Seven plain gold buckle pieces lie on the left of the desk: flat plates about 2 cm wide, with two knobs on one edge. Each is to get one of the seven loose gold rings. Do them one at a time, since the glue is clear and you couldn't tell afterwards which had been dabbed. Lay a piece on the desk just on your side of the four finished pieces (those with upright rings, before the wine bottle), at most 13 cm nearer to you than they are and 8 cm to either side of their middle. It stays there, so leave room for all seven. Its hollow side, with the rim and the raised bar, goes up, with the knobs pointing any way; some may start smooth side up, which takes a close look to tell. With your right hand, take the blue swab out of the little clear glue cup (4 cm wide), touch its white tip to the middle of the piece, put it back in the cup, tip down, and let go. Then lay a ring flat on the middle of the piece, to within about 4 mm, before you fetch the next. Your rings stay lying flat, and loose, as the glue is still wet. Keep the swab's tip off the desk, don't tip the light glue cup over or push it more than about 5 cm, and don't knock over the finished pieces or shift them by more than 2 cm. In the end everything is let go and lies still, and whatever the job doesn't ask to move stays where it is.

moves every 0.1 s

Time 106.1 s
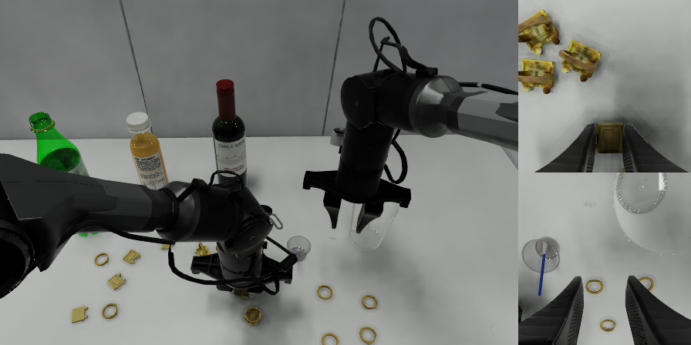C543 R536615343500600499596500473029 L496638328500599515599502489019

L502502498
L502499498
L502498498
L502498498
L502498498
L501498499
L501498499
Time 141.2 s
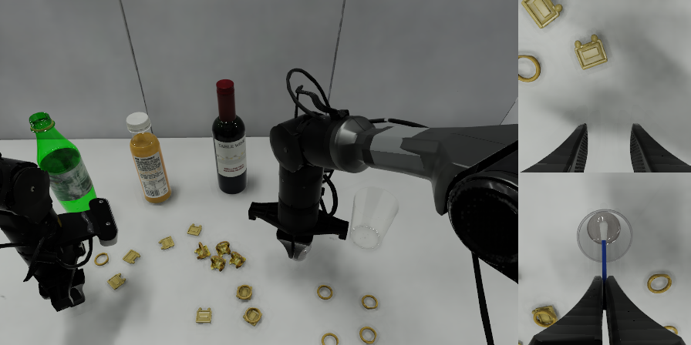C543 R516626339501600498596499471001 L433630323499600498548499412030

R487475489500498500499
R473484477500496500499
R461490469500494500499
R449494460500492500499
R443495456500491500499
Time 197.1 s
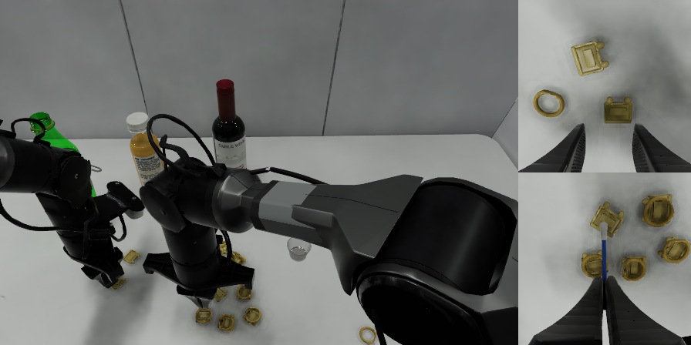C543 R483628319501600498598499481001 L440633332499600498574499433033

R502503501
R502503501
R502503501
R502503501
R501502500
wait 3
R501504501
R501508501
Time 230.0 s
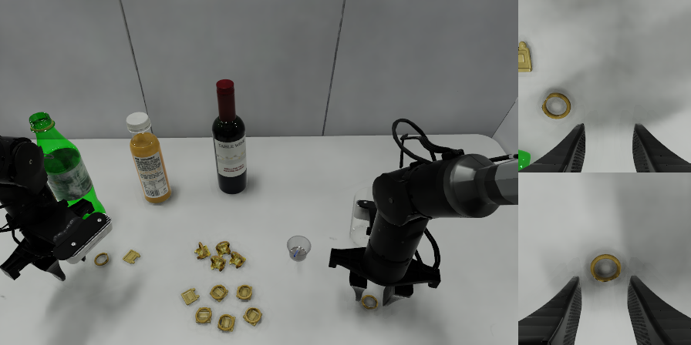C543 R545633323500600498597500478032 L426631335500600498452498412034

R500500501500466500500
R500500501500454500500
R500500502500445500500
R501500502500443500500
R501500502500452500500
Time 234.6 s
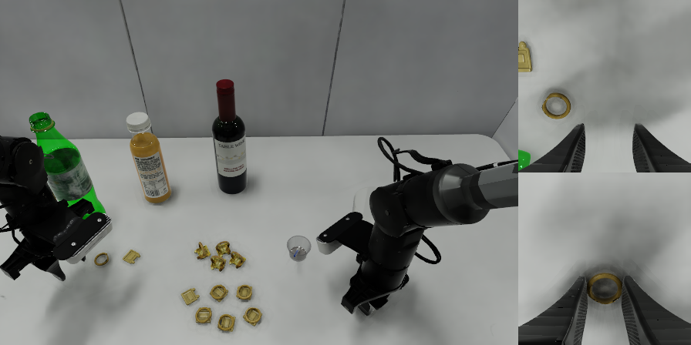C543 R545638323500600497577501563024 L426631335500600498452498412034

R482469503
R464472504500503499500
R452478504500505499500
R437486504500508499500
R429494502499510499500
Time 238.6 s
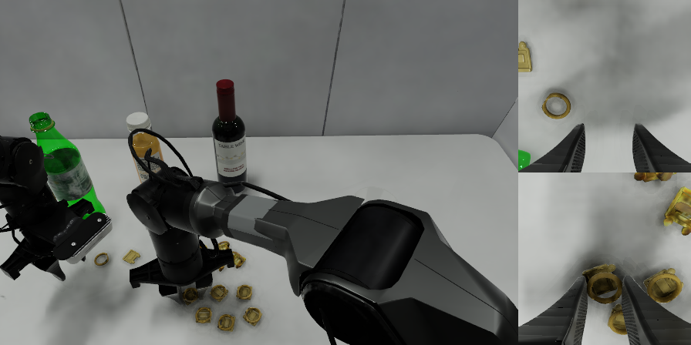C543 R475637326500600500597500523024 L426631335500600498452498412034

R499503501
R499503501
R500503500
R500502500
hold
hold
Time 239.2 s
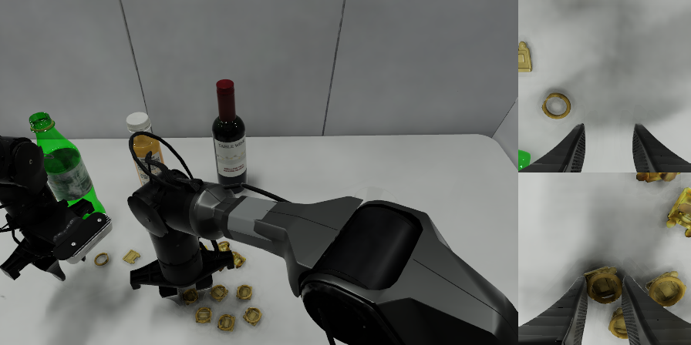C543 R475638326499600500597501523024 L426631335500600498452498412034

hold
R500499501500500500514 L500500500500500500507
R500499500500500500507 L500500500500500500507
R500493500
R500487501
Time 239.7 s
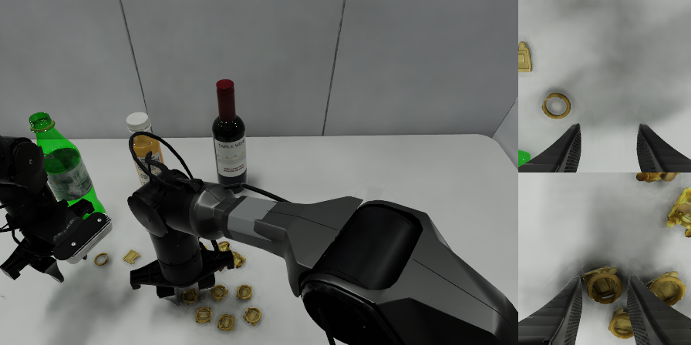C543 R475638326499600500597501523031 L426631335500600498452498412040

R509475504501503502500
R517464508502506503500
R536462513502512502500 L507500504
R553468520500517501500 L514500508
R567480525498522499500 L527500515
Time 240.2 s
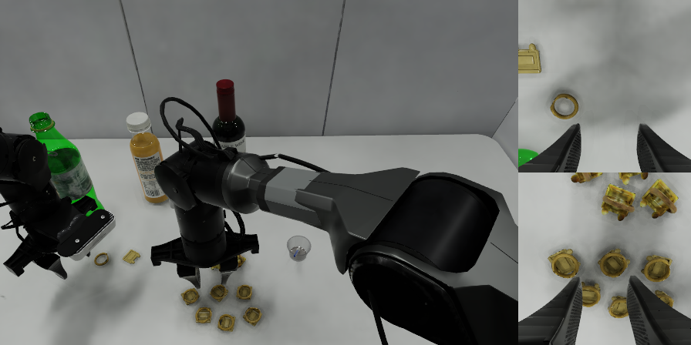C543 R487627329499600500599501511031 L429630336500600499452499412040

R573489528498525498500 L538502519499501500500
R571493526498526498500 L542505520
R567495524499525499500 L542507520499500500500
R551494519500519500500 L532508514
R538494515501515500500 L522508510
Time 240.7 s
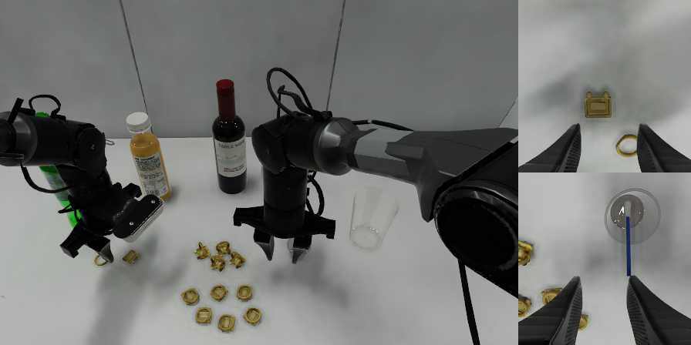C543 R513626337501600497598498478031 L444632344500600499451499413040

R521494509501508500500 L511506504
R510495504501504500500 L505504502
R504495503 L502503500
R503495502 L501503500
R502495502 L501503500
R502495502 L501502500
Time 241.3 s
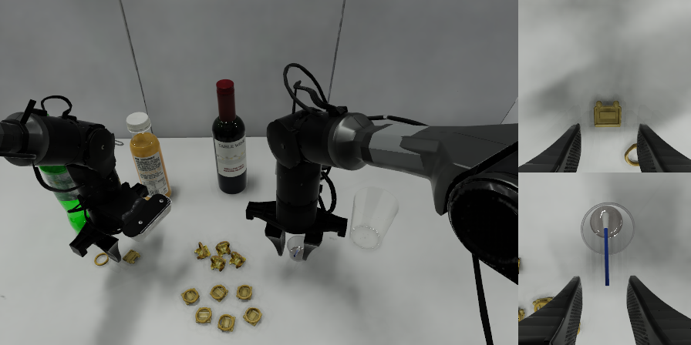C543 R516626338501600497596498473031 L446633345500600499452499412040

R502496502 L501502500
R502497502
R502499501
R502499501
hold
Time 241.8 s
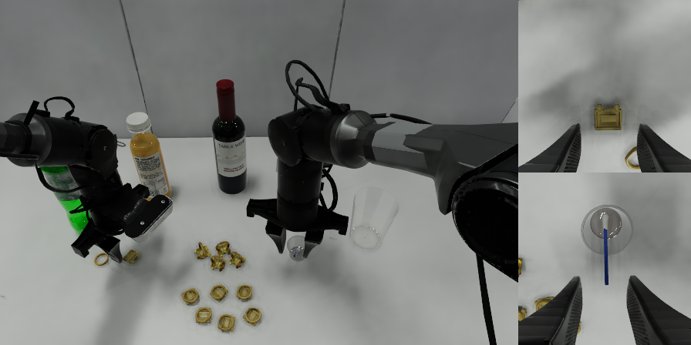C543 R516625339501600497596498473031 L446633345500600498452498412040

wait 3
L501503500501499500500
L502506500
L501511500
L501515500
L500515500
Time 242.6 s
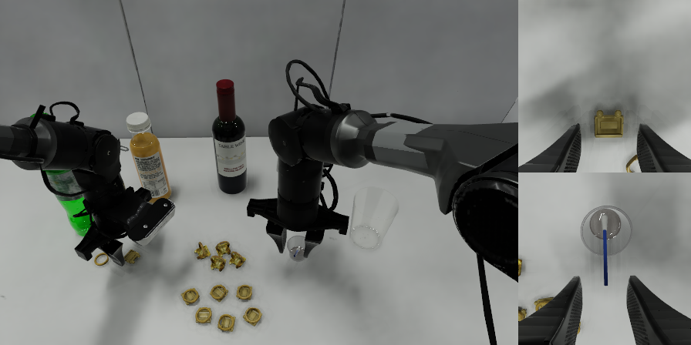C543 R516625339501600498596498473031 L446636345500600498453498412040

L500514499
L500509499
L500505499
L500503499
L500503500
L500503500
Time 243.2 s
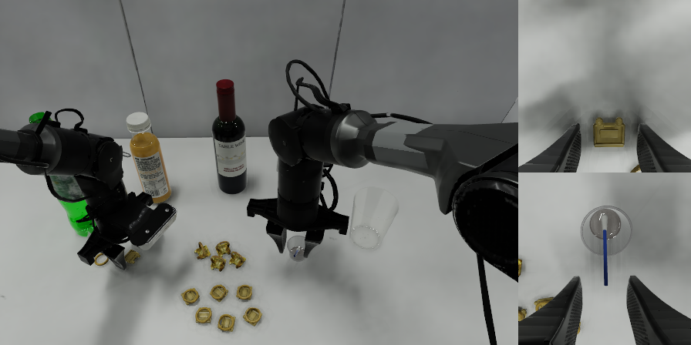C543 R516625339501600498596498473031 L447638344500600498453498412040

L499503499
L499502499
hold
hold
hold
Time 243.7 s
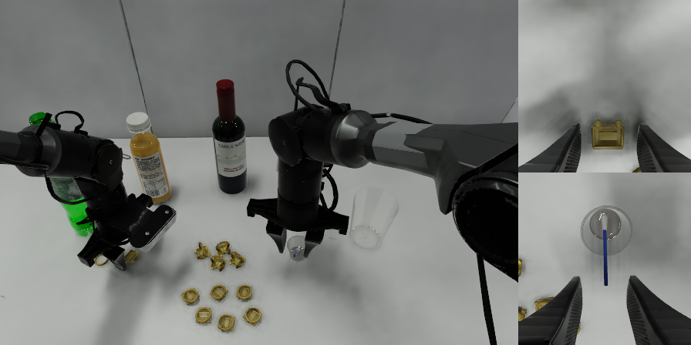C543 R516625339501600498596498473031 L446639344500600498453498412040

R500500500500500500495 L500500500500500500477
R500500500500500500495 L500500500500500500477
L500501500499500501487
hold
L500495499
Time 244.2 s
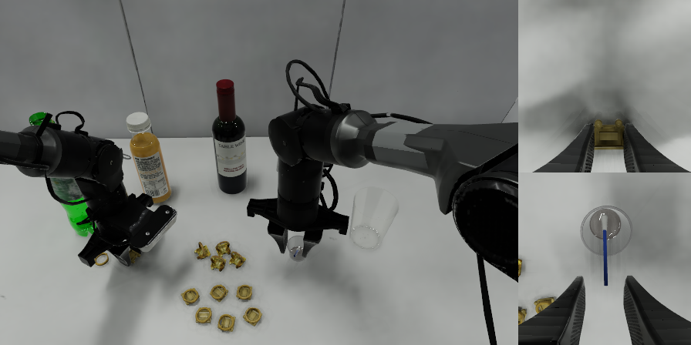C543 R516625339501600498596498473027 L447639345500600499452499412021

L501489499
L510482488499499500506
L519475478
L532479464
L539487452
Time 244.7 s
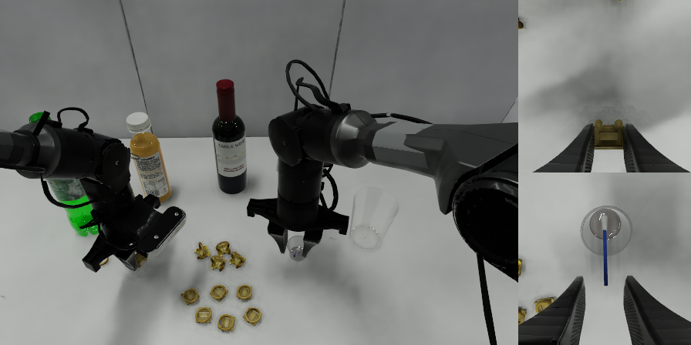C543 R516625339501600498596498473027 L453633337499600498453498412021

R500504500 L543494447
R501507499 L544496448500500500500
R501513499 L538499460502501499500
R501519498 L531502469
R501520498 L518508484
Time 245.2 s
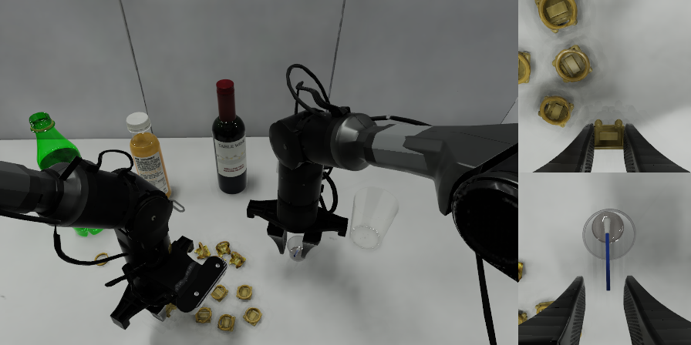C543 R516626339500600499596500473027 L468634317498600497451496413021

R502520497 L509513494
R502516497 L504513500
R503512497 L502513501
R503510497 L501508501
R503509496 L501504501
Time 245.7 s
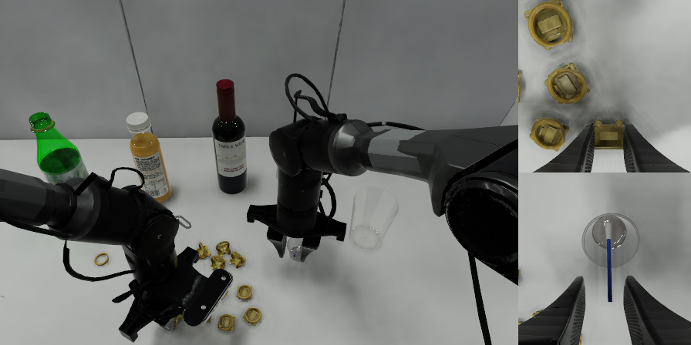C543 R516629340500600499596500473027 L469638316499600498451498413021

R502509496
R502509496
R502507497
R501504498
hold
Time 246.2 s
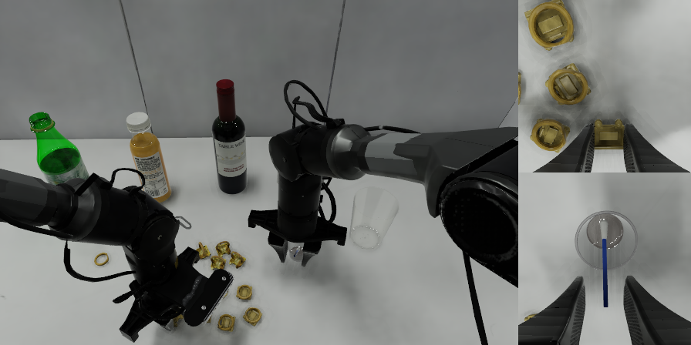C543 R517631339501600497596498473027 L469638317499600498451498413021

hold
hold
R500500500500499500473 L500499500500500500514
R500499500500499500473 L501499500500500500514
R500499500500500500488 L500495500500500500509
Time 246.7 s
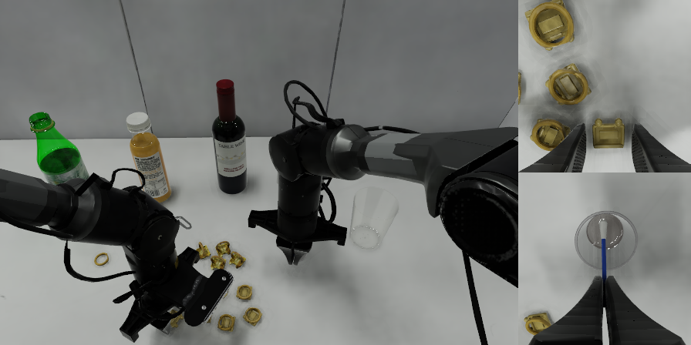C543 R517631339501600497596498473001 L469638317499600498452498413033

L500490500
R500494500 L491483503
R500488500 L482477507
R500478500 L465480513499501501500
R499469501 L451486517
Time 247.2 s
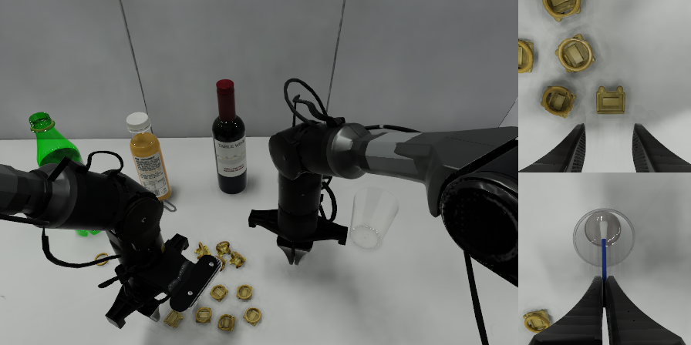C543 R517629338502600497596498473001 L464633320499600500451499413033

R492467498501499501499 L440493520497501501500
R485470495 L434496521
R471480485502498502499 L433497522
R458486477502497502499 L435496521
R444490468502497502499 L443496519500501499500
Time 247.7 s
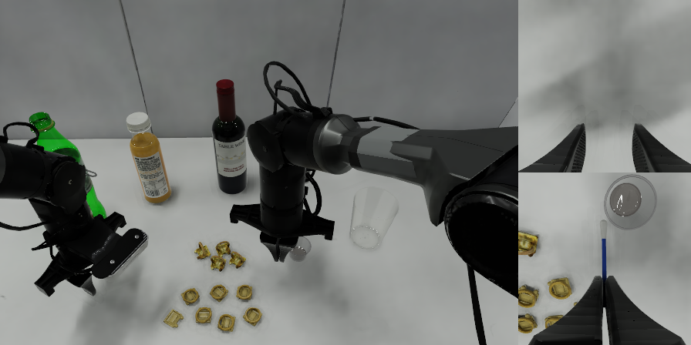C543 R508623334501600498597498476001 L437633330498600498451497413033

R436491464502497503499 L450497518
R431494460502498504499 L465498514
R430496458502498504499 L477499510
R432497459501499505499 L489498506
R434497460501500505499 L496498503
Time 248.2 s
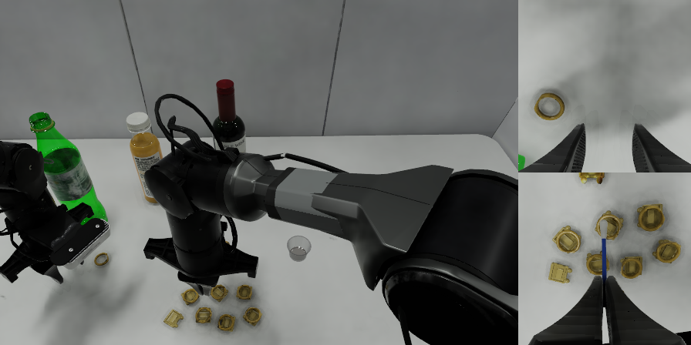C543 R481622319497600503598504480001 L425633334498600499449498414033

R444497465501501505499 L499498502
R452497469501502505499 L499498501
R469501478499502503499 L500498501
R482505485 L500498501
R494510490498500499499
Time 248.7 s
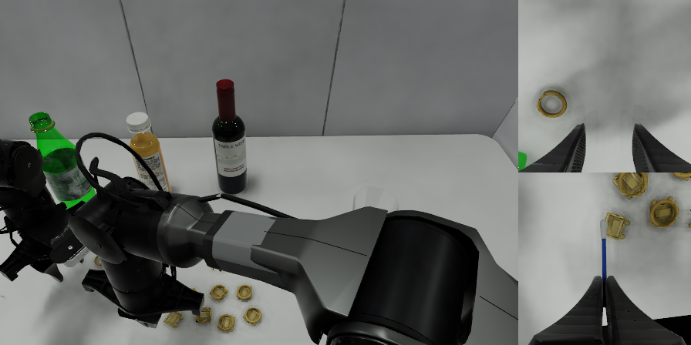C543 R466623310493600504598508480001 L425632335499600499450498414033

R499514493498501498499
R501513494
R502512494
R500507495
R498503496
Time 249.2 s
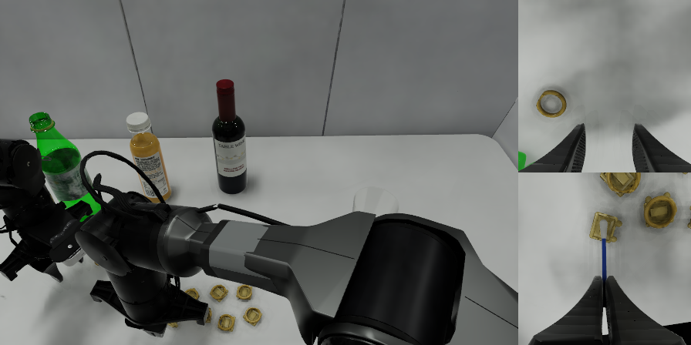C543 R468628309496600503598504479001 L425632335499600498450498413033

R497500496
R498500496
R498500496
R498500497
R498499498
R499499498
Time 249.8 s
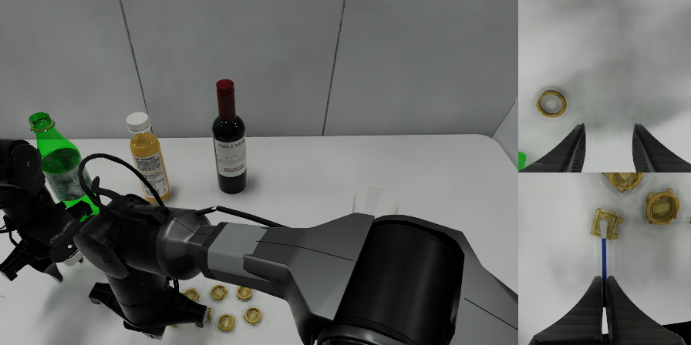C543 R467629308496600502598505479001 L425632335499600498450498413033

hold
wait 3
R500503499
R501507498
R501509498
R500509499
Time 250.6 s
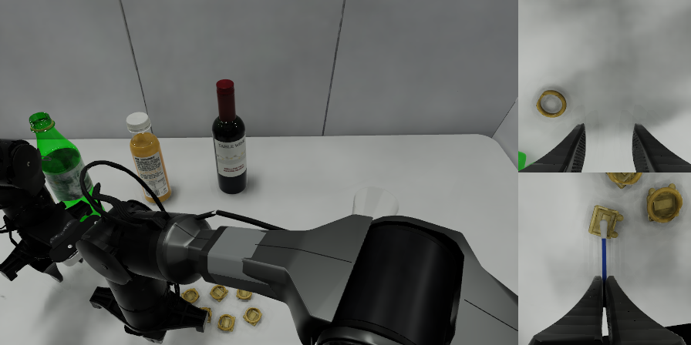C543 R467630308495600502598505479001 L425632335499600498450498413033

R500506499
R500504499
R501503499
R501503499
R501503499
R501503499
R501503499
R501503499
R501503499
R501502500
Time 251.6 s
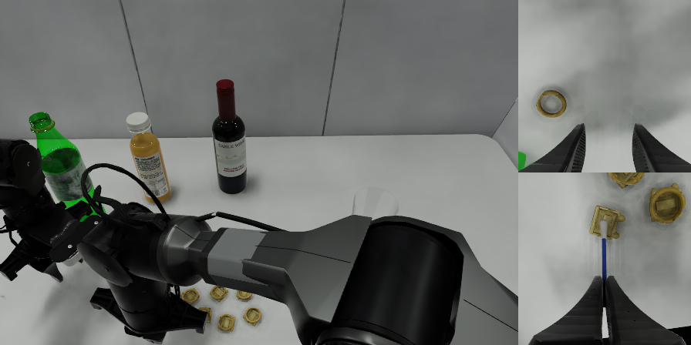C543 R467631308495600503597506478001 L425632335499600498450498413033

R501502500
R501495500
R501489500
R509478505499499499499
R516467511
R531465522499499499499
R544467533499500499499
R558478542499501498499
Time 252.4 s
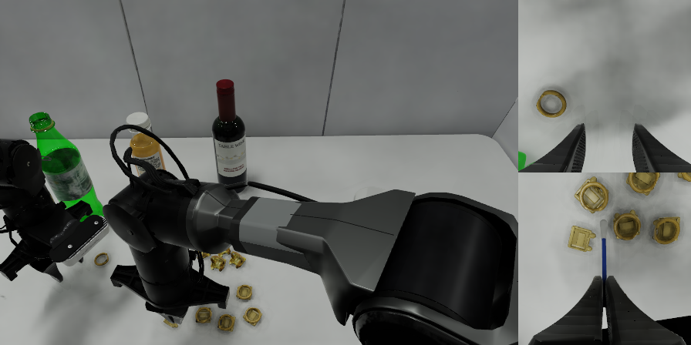C543 R477624313497600500598503479001 L425632335499600498450498413033

R566485545498501497499
R570488547498502497499
R570489548498502498499
R566488544498503500499
R562489541
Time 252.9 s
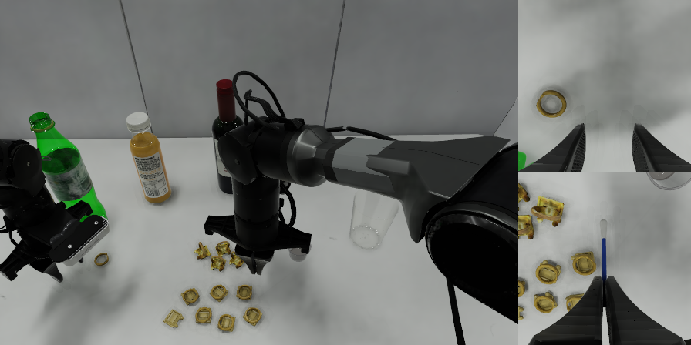C543 R504623331500600496597499474001 L425632335499600498450498413033

R549490533500502501499 L506500506
R539491526 L512500512
R523497516500501500499 L519504520
R511503508 L526509524
R504510505 L522514519500500500500
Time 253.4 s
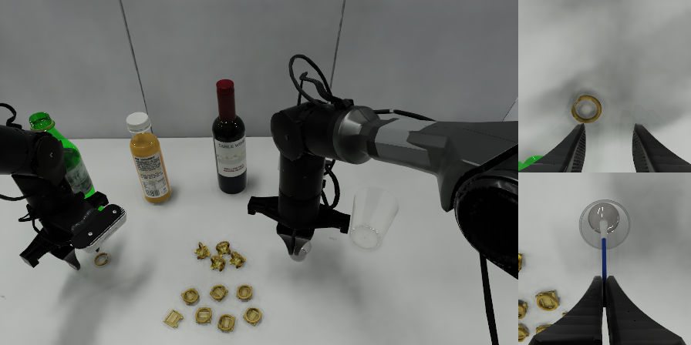C543 R516624338500600494596498472001 L430634342500600499450499413033

R502517504 L515516511
R501516504 L508514504
R501512504 L505512503
R501504504 L504507504
R501499505 L503506504
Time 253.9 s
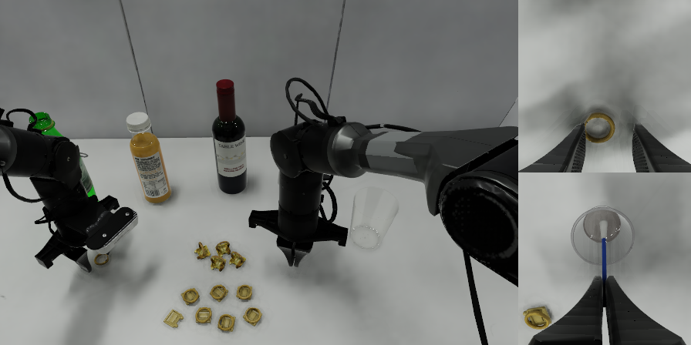C543 R517631338501600494596498472001 L432638342499600496451496413033

R501497505 L504506504
R501497504 L504506504
R501497504 L504506504
R502497504 L504506504
R501497504 L504505504
R501497503 L503505504
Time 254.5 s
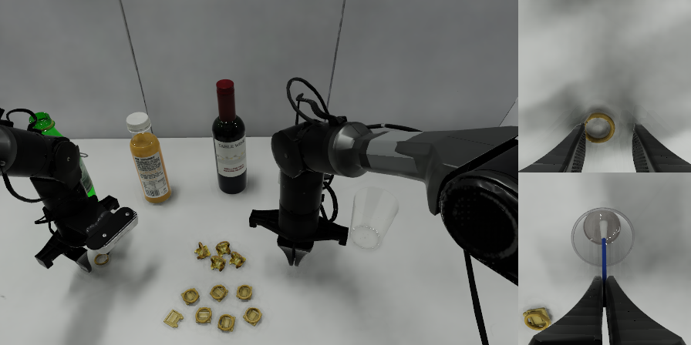C543 R517631338500600494596498473001 L432638342499600496451496413033

R500497503 L503506504
R500497502 L504506504
R500497502 L503505503
R499498502 L503505503
R499498502 L503505503
R499498501 L503505503
L503505503
L503505503
L503505503
